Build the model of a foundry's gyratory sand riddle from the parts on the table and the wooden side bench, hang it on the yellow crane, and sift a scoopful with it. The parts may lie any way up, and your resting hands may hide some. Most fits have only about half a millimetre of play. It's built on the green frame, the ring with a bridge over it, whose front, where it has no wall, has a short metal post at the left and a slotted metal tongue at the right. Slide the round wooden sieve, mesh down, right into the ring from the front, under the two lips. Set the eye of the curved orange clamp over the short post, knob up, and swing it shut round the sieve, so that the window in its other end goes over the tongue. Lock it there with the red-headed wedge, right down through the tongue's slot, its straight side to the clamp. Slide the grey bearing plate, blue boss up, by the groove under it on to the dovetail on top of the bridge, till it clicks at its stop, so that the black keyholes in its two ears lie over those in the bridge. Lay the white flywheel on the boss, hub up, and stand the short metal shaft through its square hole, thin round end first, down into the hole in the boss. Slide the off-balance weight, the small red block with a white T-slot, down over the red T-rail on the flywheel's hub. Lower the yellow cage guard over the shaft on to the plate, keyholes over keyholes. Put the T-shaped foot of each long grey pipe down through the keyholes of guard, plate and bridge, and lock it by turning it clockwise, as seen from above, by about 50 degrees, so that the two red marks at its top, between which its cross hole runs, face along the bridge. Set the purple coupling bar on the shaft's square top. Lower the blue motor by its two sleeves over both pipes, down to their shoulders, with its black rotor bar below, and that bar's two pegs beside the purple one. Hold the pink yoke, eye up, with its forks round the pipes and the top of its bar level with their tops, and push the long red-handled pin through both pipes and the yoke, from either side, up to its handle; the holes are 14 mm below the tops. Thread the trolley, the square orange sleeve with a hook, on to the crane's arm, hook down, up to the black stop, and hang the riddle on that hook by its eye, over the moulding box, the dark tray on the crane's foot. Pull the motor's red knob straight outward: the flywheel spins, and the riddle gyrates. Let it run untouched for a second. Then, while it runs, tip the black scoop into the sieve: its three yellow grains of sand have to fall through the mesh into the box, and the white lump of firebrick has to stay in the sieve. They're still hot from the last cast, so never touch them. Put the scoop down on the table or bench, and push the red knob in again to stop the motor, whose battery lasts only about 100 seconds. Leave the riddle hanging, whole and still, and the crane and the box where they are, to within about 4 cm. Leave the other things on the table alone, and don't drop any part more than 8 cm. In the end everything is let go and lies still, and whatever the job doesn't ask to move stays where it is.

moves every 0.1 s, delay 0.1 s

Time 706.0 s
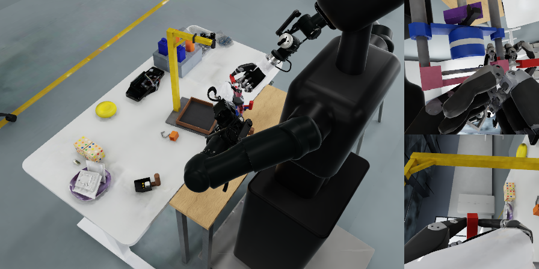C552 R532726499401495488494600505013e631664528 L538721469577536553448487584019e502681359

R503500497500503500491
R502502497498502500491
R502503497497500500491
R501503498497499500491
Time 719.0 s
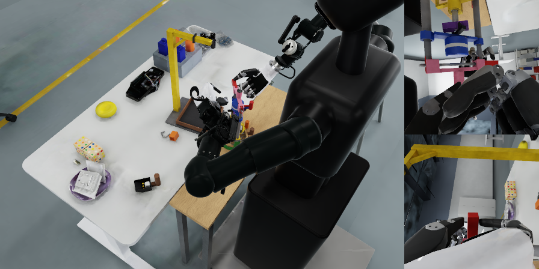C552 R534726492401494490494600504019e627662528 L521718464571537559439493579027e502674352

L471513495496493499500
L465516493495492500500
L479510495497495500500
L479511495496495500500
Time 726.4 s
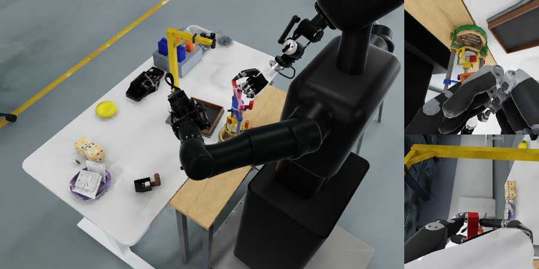C552 R534726492401494490494600504019e627662528 L498726453568569527454510588026e500662356

L517461491499517499490
L516461491499517499490
L516460492500517498490
L516460492500517498490
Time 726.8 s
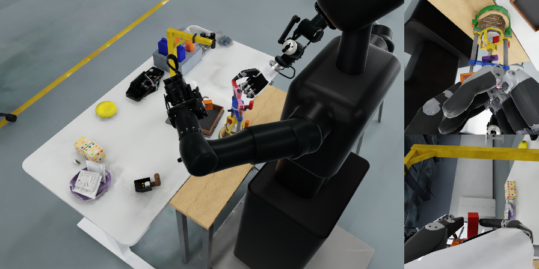C552 R534726492401494490494600504019e627662528 L506711449574567507479513597026e500656355

L508476496500509500490
L502491501
hold
hold
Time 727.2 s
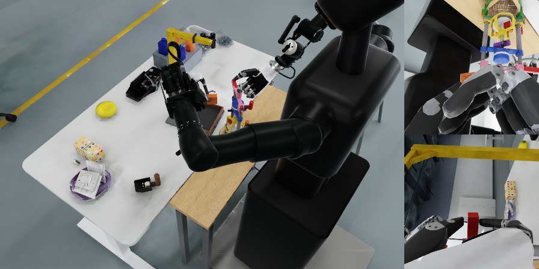C552 R534726492401494490494600504019e627662528 L509703448575566499490513599026e500653356

hold
R504500500
R509501501
R511502503
R511502503
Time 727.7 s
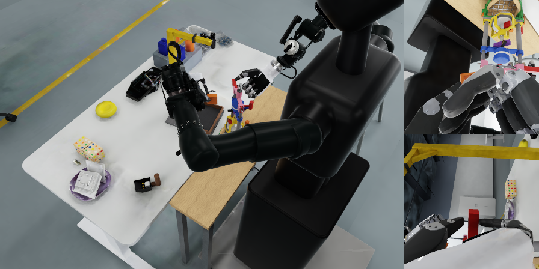C552 R536726492401494490494600504019e629662528 L509703448575566499490513599026e500653356

R511501503
R511501503
R511501503
R511501503
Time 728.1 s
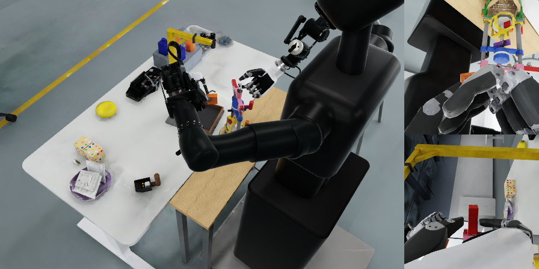C552 R540727492401494490494600504020e632661528 L509703448575566499490513599026e500653356

R510499503
R509497502
R506491501
R503485501499501500500
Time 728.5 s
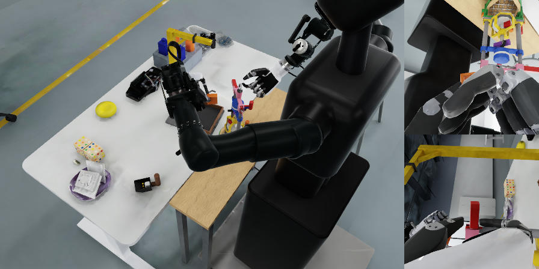C552 R543726492401494490494600503020e636660528 L509703448575566499490513599026e500653356

R500479500
R500478500499501500500
R500467499497501500506
R501456498497501499506
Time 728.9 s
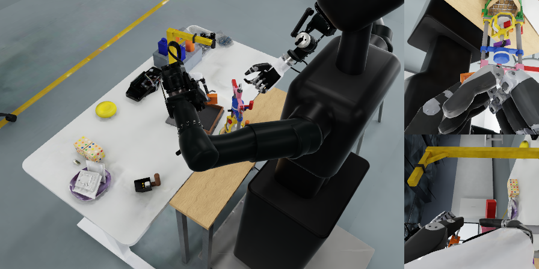C552 R544718492400495492495600500020e639655528 L509703448575566499490513599026e500653356

R500447496497501500508
R499443495496502500506
R497443491495502500508
R494443487495502500507
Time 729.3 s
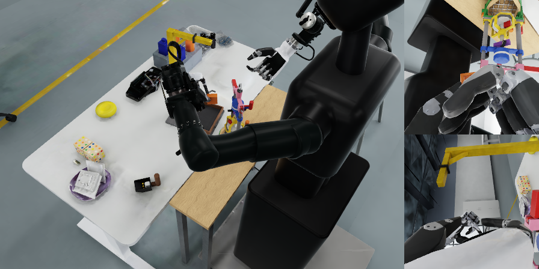C552 R544698489400497494498600492026e644647526 L509703448575566499490513599026e500653356

R488453476494502500508
R481462468493502500506
R485482472495500499506e473476492
R489496482499499500505e481480491
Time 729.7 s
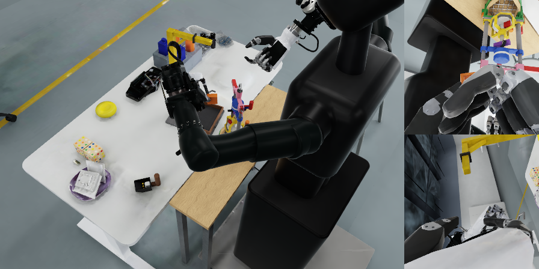C552 R540682479400499499500598481033e639639523 L509703448575566499490513599026e500653356

R491498485500500501500
R492501486499500501500
R493504487498500500500
R493506487
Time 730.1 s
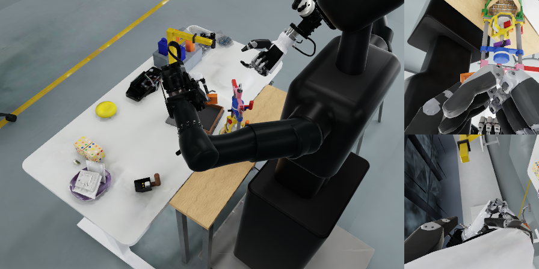C552 R536682473400498499499598479035e632634521 L509703448575566499490513599026e500653356

R492506488498500499500e484490493
R494505490e487490492
R494501489499500500500
R494506490
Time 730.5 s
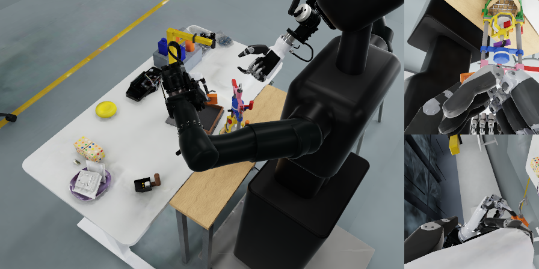C552 R534684469400500500500597475035e626632519 L509703448575566499490513599026e500653356

R493508489499500500500
R493509489
R493510490498501499500
R494510490
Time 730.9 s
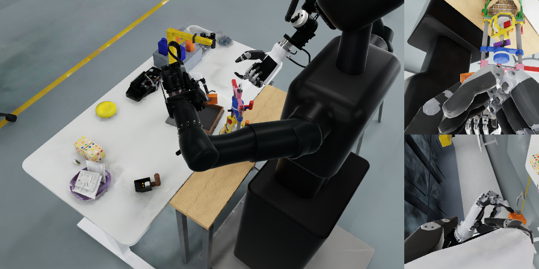C552 R531686465400499500499597474035e620632518 L509703448575566499490513599026e500653356

R494510490498500499500
R495509491
R494509491
R494510491499501499500
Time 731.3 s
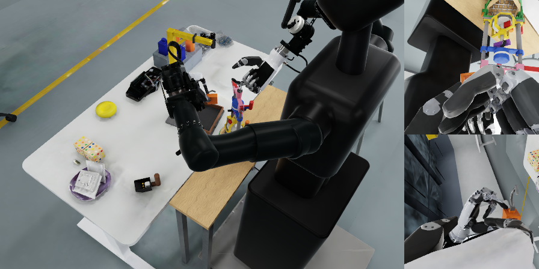C552 R529689461400500501500596472035e614634516 L509703448575566499490513599026e500653356

R494511490
R494511490498500499500
R494511490
R494511491498500499500
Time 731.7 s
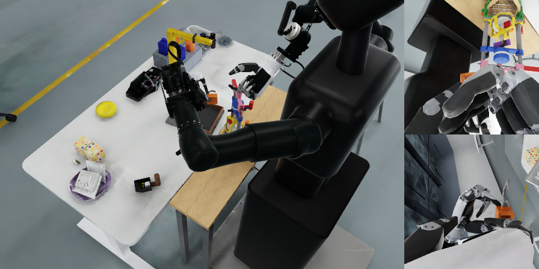C552 R526693457400501501500595470035e609635514 L509703448575566499490513599026e500653356

R494511491
R495510492
R495509492499501499500
R495508493
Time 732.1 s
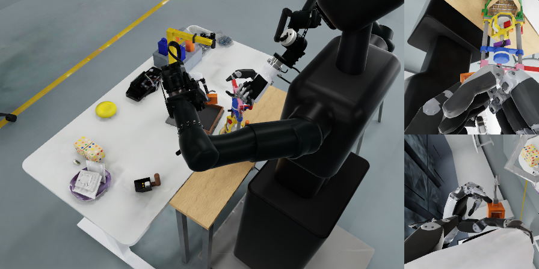C552 R524697453400502502501595468035e604638513 L509703448575566499490513599026e500653356

R496508494
R497507494
R497507495499500500500
R497506496
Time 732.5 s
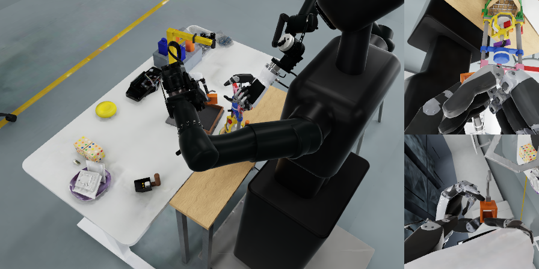C552 R522699451400502502501594467035e600640511 L509703448575566499490513599026e500653356

R497506497
R497505496
R497504497499501500500
R498504497
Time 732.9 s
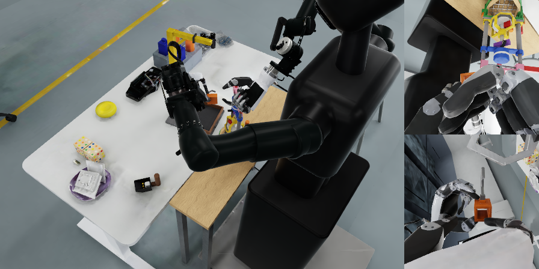C552 R521701449400502502501594466035e598641510 L509703448575566499490513599026e500653356

R498504498
R498504498
R498504498
R498504498
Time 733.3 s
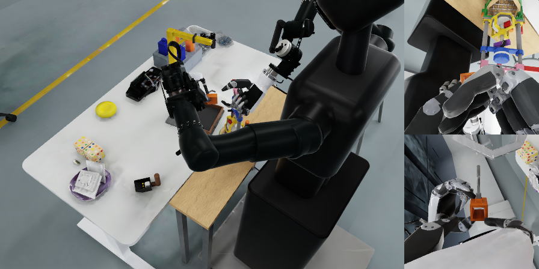C552 R520702448400502503501594465035e596642509 L509703448575566499490513599026e500653356

R498504498
R497503498499500499500
R497503498
R498503498
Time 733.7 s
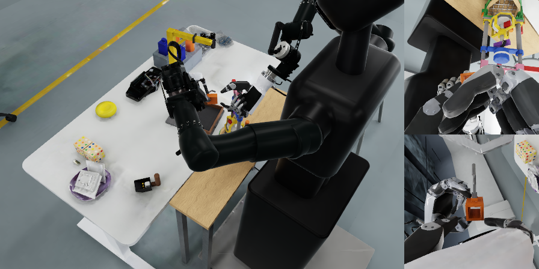C552 R520704447400502503501594465035e595643508 L509703448575566499490513599026e500653356

R499503497
R499502499
hold
hold
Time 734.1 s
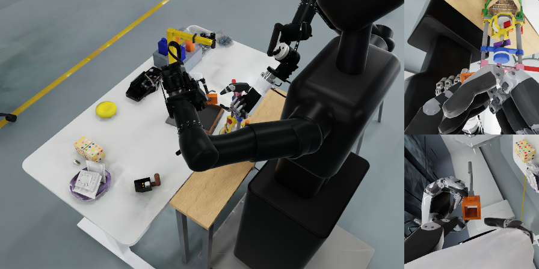C552 R519704446400503502502594465035e594644508 L509703448575566499490513599026e500653356

hold
R496501501
R493501501
R493501500
R495501500
R496501500501500499500
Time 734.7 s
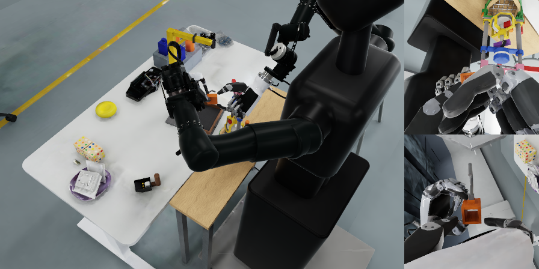C552 R517704446400503503501594465035e593644507 L509703448575566499490513599026e500653356

R495501500
R495499500
R495499499
R495499499
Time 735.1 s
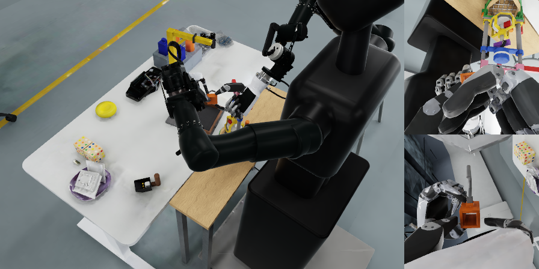C552 R515705447400504503502594465035e593645506 L509703448575566499490513599026e500653356

R496499499
R496499499e500506502
R495499499e499507502
R496502501
